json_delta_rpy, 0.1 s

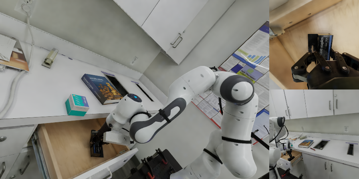R 417 302 -137, 0 0 -100, 43 90 0, 40. Camera 176 791 401, 46 -84 -29, -60 -53 60

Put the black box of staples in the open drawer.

{"arm": {"grip": 0.00}}
